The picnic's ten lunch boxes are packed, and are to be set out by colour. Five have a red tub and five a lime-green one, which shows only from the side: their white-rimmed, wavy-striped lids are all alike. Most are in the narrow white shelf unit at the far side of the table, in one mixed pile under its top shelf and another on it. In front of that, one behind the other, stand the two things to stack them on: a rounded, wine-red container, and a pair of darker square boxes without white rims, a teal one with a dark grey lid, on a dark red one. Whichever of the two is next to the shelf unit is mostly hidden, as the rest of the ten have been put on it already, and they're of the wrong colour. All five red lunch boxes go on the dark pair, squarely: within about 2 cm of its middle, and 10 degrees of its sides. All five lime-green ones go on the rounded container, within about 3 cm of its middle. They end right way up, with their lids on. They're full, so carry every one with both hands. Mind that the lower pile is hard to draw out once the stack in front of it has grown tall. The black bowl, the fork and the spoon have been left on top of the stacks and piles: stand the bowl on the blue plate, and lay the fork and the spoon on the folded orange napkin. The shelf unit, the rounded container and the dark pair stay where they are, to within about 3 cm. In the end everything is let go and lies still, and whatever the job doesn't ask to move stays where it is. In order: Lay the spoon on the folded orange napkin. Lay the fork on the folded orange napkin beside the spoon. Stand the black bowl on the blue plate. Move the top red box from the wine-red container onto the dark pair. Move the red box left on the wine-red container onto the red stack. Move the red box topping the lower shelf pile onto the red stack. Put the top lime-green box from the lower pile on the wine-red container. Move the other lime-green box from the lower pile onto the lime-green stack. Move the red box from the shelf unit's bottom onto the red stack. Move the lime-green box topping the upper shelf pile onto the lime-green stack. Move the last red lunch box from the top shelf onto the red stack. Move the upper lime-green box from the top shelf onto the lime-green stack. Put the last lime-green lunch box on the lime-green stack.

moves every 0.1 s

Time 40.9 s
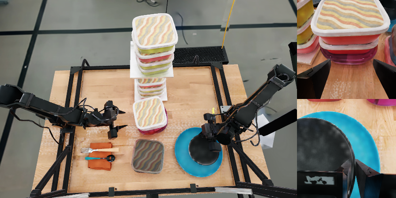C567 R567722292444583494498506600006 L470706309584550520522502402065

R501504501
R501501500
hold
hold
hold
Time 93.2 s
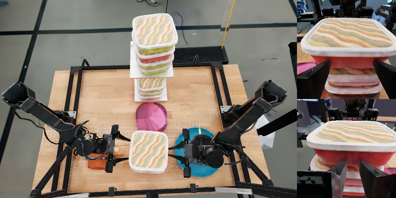C567 R519684268404527506505496600018 L481682269596529495494503400065

R498499498 L502498497500500499500
R498498499 L502498498
R498499500 L502499499
R497501500 L502502499
R497502501 L501502499
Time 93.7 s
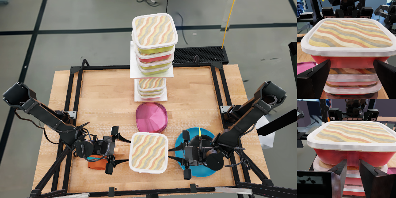C567 R519684266404527506505496600018 L481682267596528494493503400065

R498502501 L501502500
R498502501 L502502501
R498503501499502500500 L502502499
R498503501 L502503500
R498501501 L502501500
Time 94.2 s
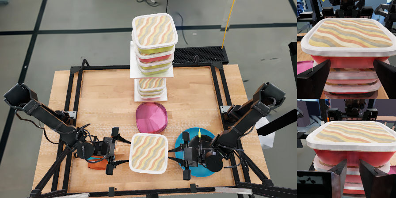C567 R519686266404527506506497600018 L481684267596528494493503400065

R498499502
R498499502
R498499502 L501499501
R498499502 L501499501
R498499502 L502499501
R498500502 L502499501
R498499502 L501498501
R498499502 L501499502
R500499501 L500499501
R502498500 L498499501
R508499500 L492498502
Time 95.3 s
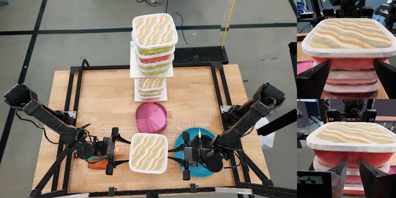C567 R519686266404526508507497600018 L481684267596528495494503400065

R513500499 L487499502
R515500499 L485500502
R515500499 L485501502
R511500500 L489500502
R510501504 L491501505
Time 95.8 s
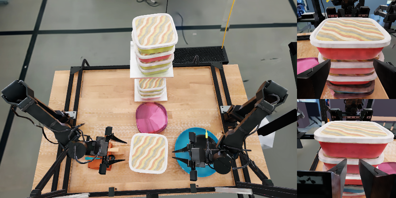C567 R525686266404526507507497600018 L474684267596527495494503400065

R510502508 L490501508
R512503509 L489502510
R509501506 L492502508
R505502509 L496501509
R502502512500499500500 L499502511500499500500
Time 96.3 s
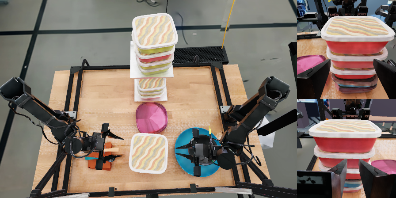C567 R529686270404526508507497600018 L470684272596527495495502400065

R502503515 L500503513
R502503515 L499503513
R502504515500499500500 L499502513500499500500
R502503515 L499503513
R502502509 L500502509
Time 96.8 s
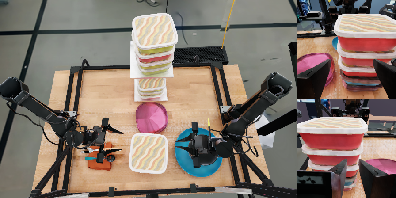C567 R530688277404526506506497600018 L470686278596527497496502400065

R501501509 L500502509
R501502512500499500500 L500502511
R501504515 L500504513500499500500
R501504515 L501503513
R501502515 L501502513
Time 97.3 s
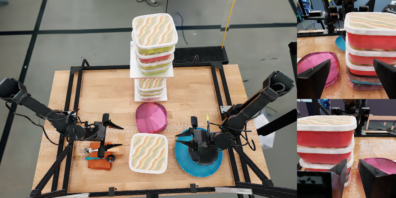C567 R530689284404527505505498600018 L470687284596527498497502400065

R501503514500499500500 L500503513500499500500
R501503514 L500503513
R501503511 L500503510
R501502511500499500500 L501502510
R500502513 L500502511500499500500
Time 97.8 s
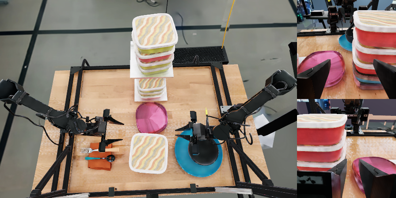C567 R530690290404527504504498600018 L470688290596527499498501400065

R501503514500498500500 L500503514
R501503514 L500503513
R501503515 L501503513
R501503515 L501503513500499500500
R501503515 L501502513
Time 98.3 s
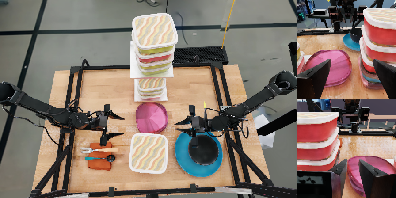C567 R530691297404527503502499600018 L470689296596528500500501400065

R501502511 L500502510
R501503511500499500500 L500503510
R501502512 L500503511500499500500
R501503515500499500500 L500503514
R501503514 L500503513
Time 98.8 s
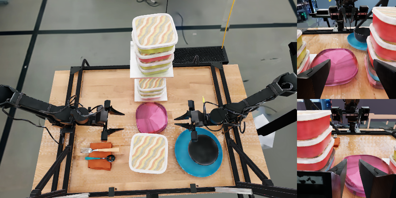C567 R530693304404527501501499600018 L470690302596528502501501400065

R501504514 L501502513
R501503514500499500500 L501503512
R501503514 L500502513500499500500
R501502511500499500500 L500503510
R501502511 L500503510
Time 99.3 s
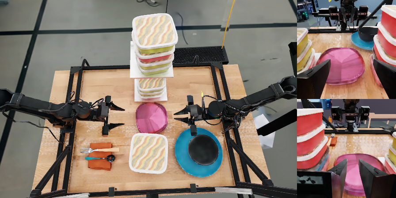C567 R531694310404527500500500600018 L470691308596528502502500400065

R501502513501499500500 L501502511
R501504515 L501503513500499500500
R501503514500499500500 L501503513
R501504514 L500503513
R501503514 L500503513
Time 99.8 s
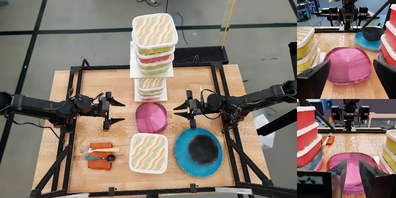C567 R531695318404527499499500600018 L470693315596528503503499400065

R501503515500499500500 L500503512500499500500
R501503511 L501502510
R501503511 L501502510
R500503512500499500500 L501503511
R501504515 L500503513500499500500
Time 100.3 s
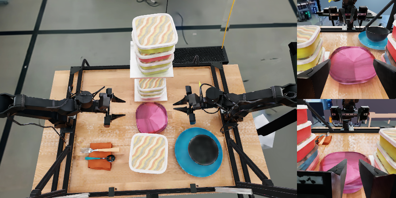C567 R531696324404527498498501600018 L470694320596527504505499400065

R501503514 L500503513
R501504514500498500500 L501503513
R501503514 L501503512
R501503514 L501502512501499500500
R500502510 L500502510
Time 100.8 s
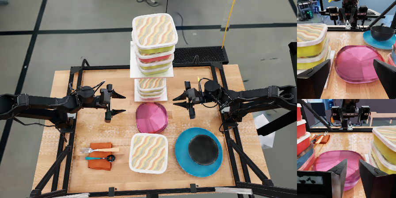C567 R531698330404527496496502600018 L470695326596528505506499400065

R500503511 L501502510
R500503512 L501503511
R501502515500499500500 L501502513500499500500
R501502514 L501502513
R501503514 L501503514
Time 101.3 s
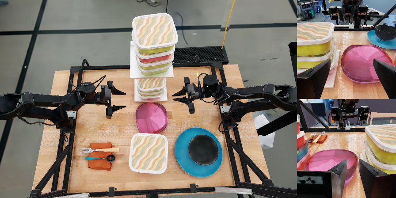C567 R531699337404527495495503600018 L470696332596528507507499400065

R500502514500499500500 L501502513500499500500
R500502515 L501502513
R500502511500499500500 L501501509
R501502511 L501502510
R501503512500499500500 L501503512
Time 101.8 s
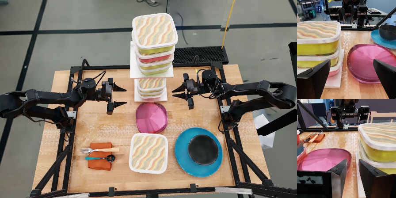C567 R531700343404527494494503600018 L470698337596528507508499400065

R500502514 L500502513500499500500
R500502515500499500500 L501502513
R500502515 L501502513
R501503514500499501500 L501503513500499500500
R501503514 L501502513
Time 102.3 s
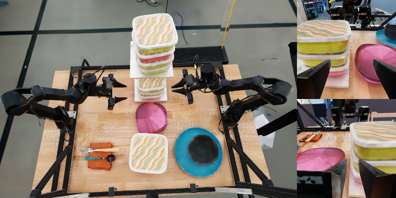C567 R531702351404526492493504600018 L470699345596528509510498401065

R501502512501499500500 L501502510
R500502511 L501502511
R500503512 L501502511
R501503514499499500500 L500502513500499499500
R501503514 L501502513
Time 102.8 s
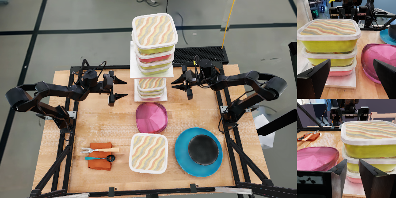C567 R531703358404526491492504600018 L470700350596527510511498401065

R500502514 L501502512
R500502512 L501502511500499500500
R501502511500499500500 L501502510
R501502510 L501501509
R500502509 L500501509
